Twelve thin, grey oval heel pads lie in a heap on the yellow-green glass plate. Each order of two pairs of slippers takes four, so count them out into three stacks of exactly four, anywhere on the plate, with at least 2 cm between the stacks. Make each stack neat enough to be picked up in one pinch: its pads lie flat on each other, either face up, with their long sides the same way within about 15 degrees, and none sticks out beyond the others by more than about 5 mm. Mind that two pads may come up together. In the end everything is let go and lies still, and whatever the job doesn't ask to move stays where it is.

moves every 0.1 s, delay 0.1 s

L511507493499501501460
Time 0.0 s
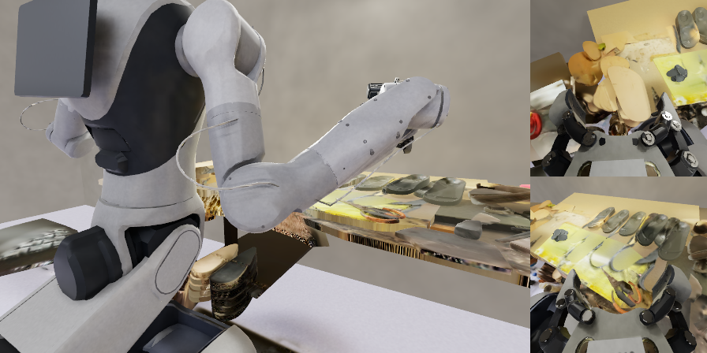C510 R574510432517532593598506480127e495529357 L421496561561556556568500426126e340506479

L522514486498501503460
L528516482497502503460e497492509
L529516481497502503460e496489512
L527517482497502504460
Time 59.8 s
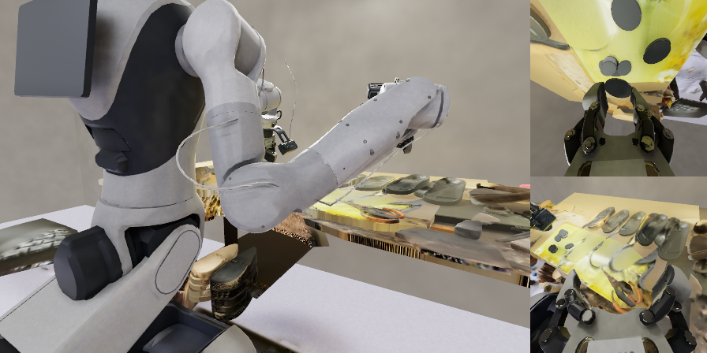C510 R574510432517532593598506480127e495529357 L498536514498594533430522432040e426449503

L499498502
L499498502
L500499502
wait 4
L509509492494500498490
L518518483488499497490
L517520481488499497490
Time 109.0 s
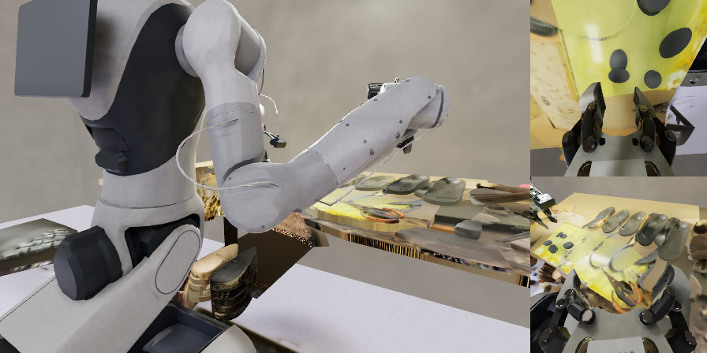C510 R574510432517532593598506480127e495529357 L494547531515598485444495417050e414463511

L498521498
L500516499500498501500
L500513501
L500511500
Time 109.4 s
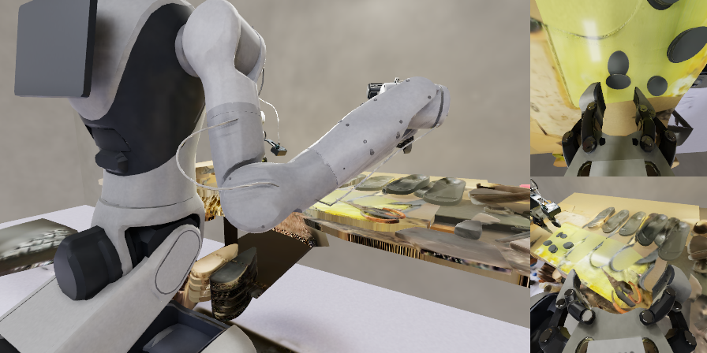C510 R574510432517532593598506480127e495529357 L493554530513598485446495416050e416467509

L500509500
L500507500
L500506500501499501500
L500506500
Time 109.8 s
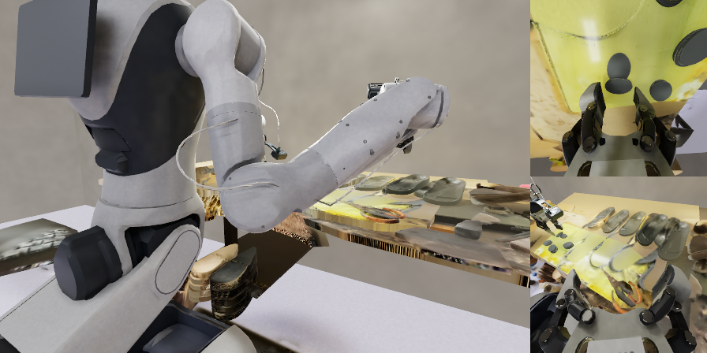C510 R574510432517532593598506480127e495529357 L494558530513598486446495416050e417469508

L500505500
L499504501
L500504501
L500503500
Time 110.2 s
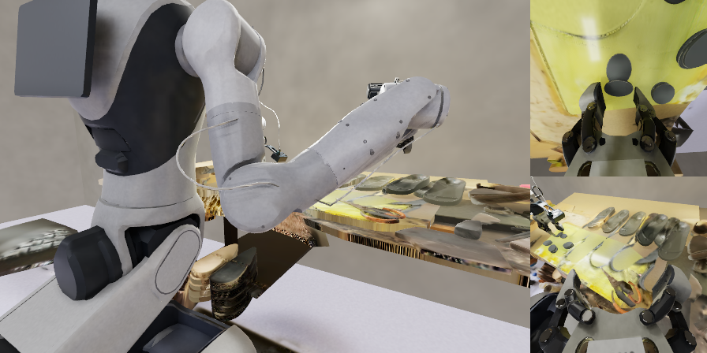C510 R574510432517532593598506480127e495529357 L494559530512598487447495416050e418470508

hold
hold
hold
L500500501500500500480
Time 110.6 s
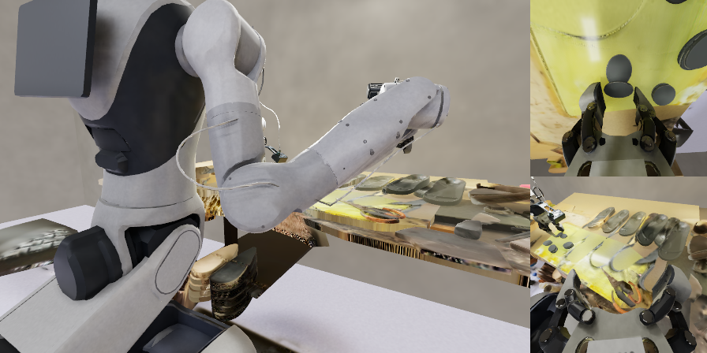C510 R574510432517532593598506480127e495529357 L494560530512598487447495416050e418470507

L500500501500500500480
L500500500500500500487
L500500500500500500488
L500500500500500500488
L499494500
L499488501
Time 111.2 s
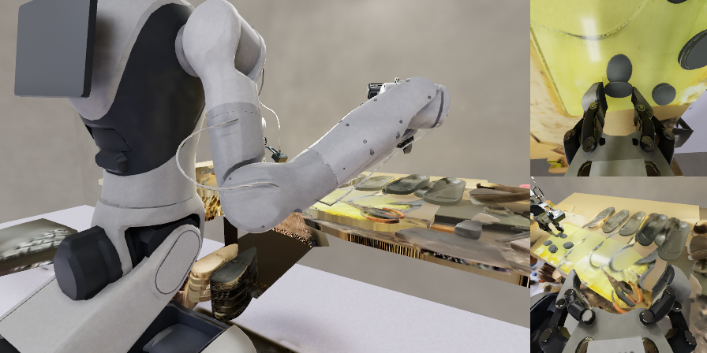C510 R574510432517532593598506480127e495529357 L494560530512598486447495416043e418470508

L492474496
L486463488
L482461480
L480463475
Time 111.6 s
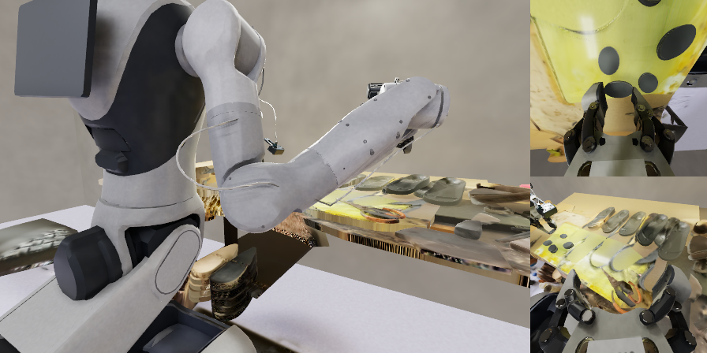C510 R574510432517532593598506480127e495529357 L489550526512598487448495415043e410464513

L487478484
L497492496
hold
L500499502
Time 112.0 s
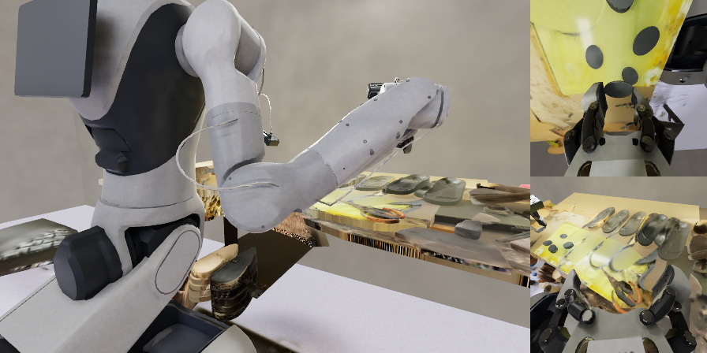C510 R574510432517532593598506480127e495529357 L485543521512598486446495416043e402459517

L500499502
L500499502
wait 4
L499501499499492500490
L498502498499483501490
L497504496499481502490
L498504495499482502490
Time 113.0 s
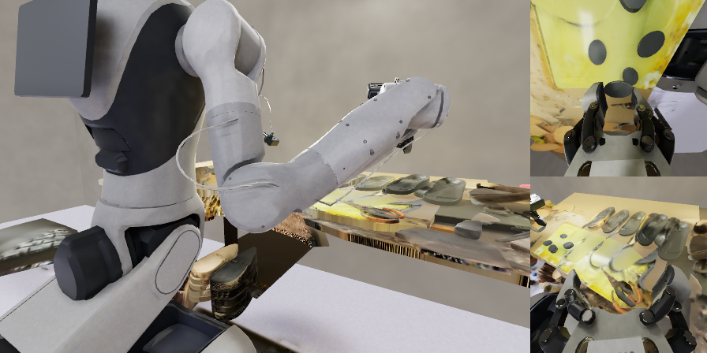C510 R574510432517532593598506480127e495529357 L485543521514598488462494408043e401459517

L497504495498482502490
L497504495498482502490
L497504496499481502490
L497504495499481502490
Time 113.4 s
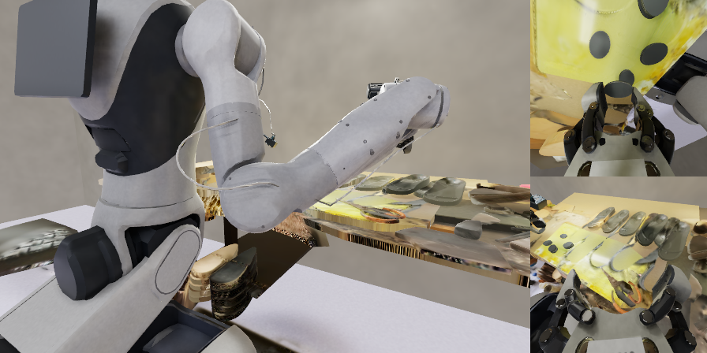C510 R574510432517532593598506480127e495529357 L483544520514599491493492401043e400460518

L497504495499482502490
L497504496498482502490
L498504496498482501490
L497505496499482502490
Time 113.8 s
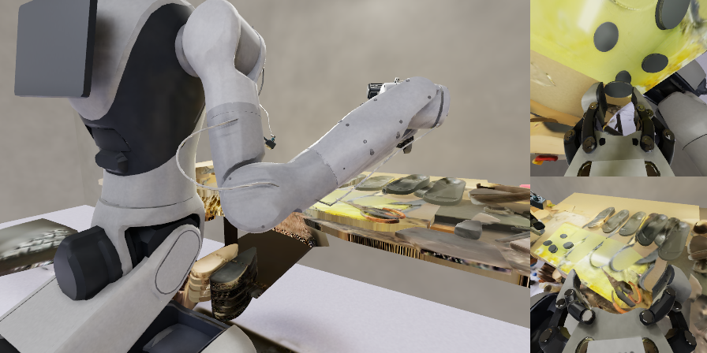C510 R574510432517532593598506480127e495529357 L482546520514599494522491403043e399461518

L498505495499482502490
L499504495499481501490
L499504494498481501490
L498504495498482502490
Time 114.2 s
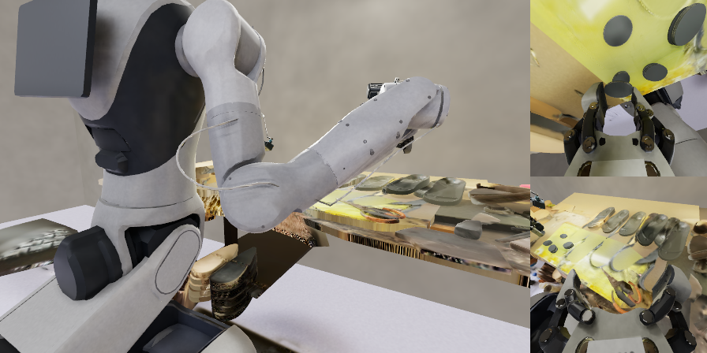C510 R574510432517532593598506480127e495529357 L481547519513599496546491411043e398463518

L498504496499482502490
L499504495499482501490
L500505494499482501490
L499505496499481501490
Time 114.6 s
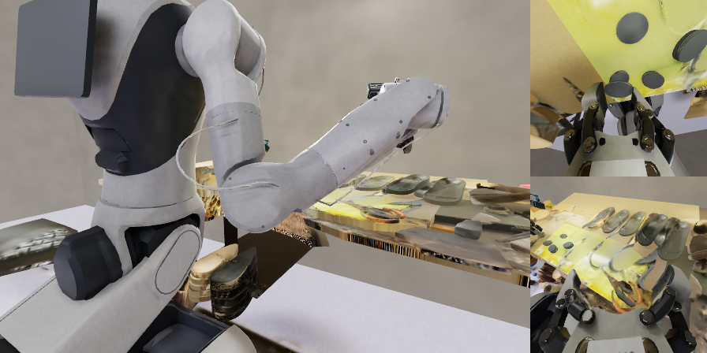C510 R574510432517532593598506480127e495529357 L480548518511599498569491428043e398466517

L500505495498482501490
L500505494498482501490
L500505495499481502490
L500505495498482502490
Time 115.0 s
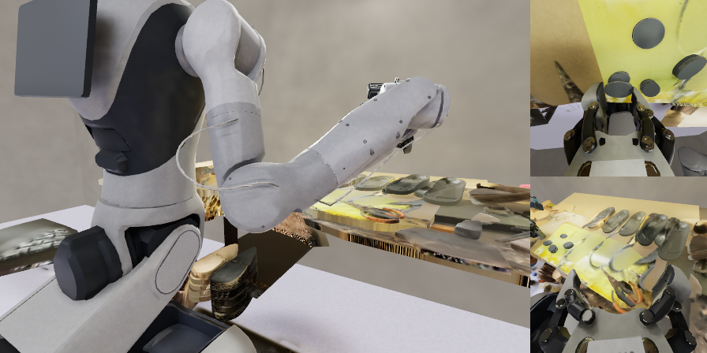C510 R574510432517532593598506480127e495529357 L480550516510600498586491450043e398468517

L496504505502480504490e524447497
L493505509503477505490e522455495
L493506508503476504490e520466493
L494506508503476504490e517477493
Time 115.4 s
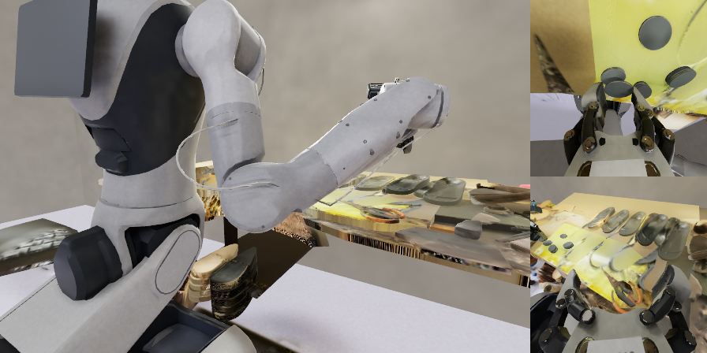C510 R574510432517532593598506480127e495529357 L480552514508600498597492478043e405455516

L495508506502483504490
L497508504502492502490
L498509499500494501490
L499508497499495501490e510492495
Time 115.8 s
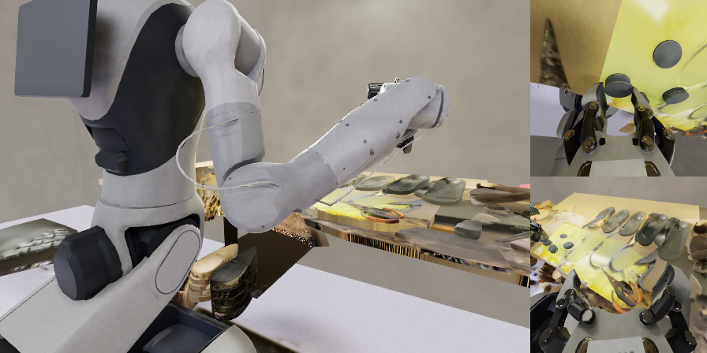C510 R574510432517532593598506480127e495529357 L479555515505600501600495497043e408451515

L499507499500495501490e513488493
L498505504502498501490
L498506502
L500504499e507495496
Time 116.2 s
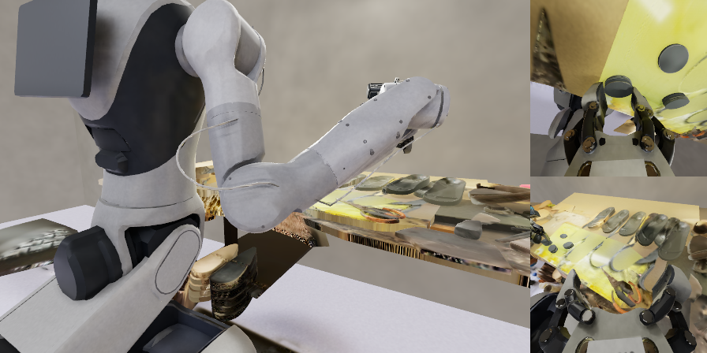C510 R574510432517532593598506480127e495529357 L478557515505600500600495502043e411449513

L500503498e507494496
hold
hold
hold
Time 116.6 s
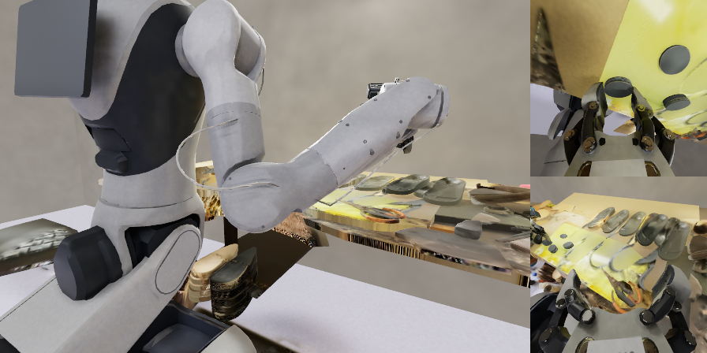C510 R574510432517532593598506480127e495529357 L478557515505600500600495501043e412448513

hold
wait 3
L500500500500500500514
L500500500500500500514
L500500500500500500511
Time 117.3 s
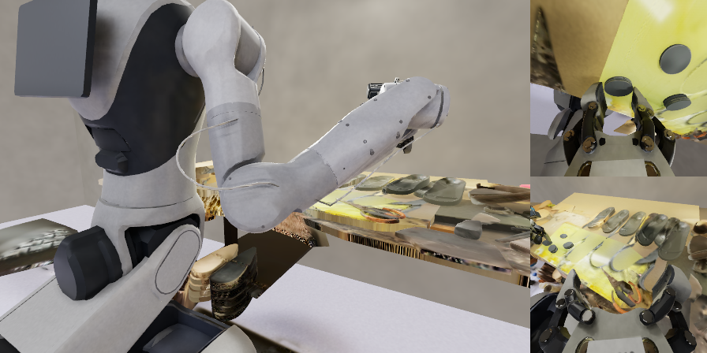C510 R574510432517532593598506480127e495529357 L478557515504600500600496501049e412448513

hold
hold
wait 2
L501486501501504500500
L503473502501508500500
